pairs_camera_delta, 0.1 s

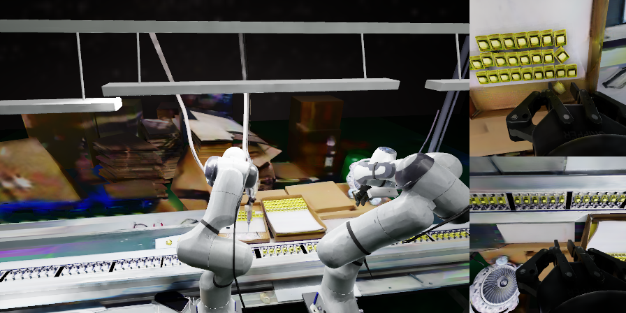R 640 240 1348, -4 78 62, -99 5 -12, 24. L -40 324 1643, -1 92 40, -100 -3 4, 43. Camera 1124, 0 -92 -40

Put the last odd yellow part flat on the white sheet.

R: position x=+0 y=+0 z=+0 rotation rx=-0.1 ry=+0.0 rz=+0.0 grip=-1 | L: position x=+3 y=+5 z=+8 rotation rx=+0.1 ry=+0.4 rz=-0.7 grip=-1
